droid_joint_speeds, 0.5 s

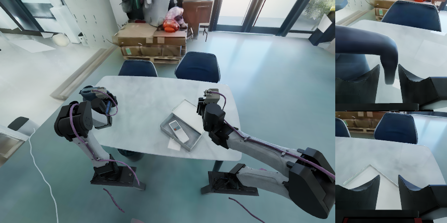R joints 39 69 34 27 39 3, 347 -162 218, 99 -1 -10, 0 -100 2, 38. L joints 19 109 38 68 9 -3, 464 438 113, 98 18 -6, 18 -98 6, 38. Camera -97 -16 744, 58 7 -81, 6 -100 -4

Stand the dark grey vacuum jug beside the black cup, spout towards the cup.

[0.00, 0.00, 0.00, 0.00, 0.00, 0.00, 0.57, 0.04, -0.19, -0.22, 0.03, 0.04, 0.01, 0.57]
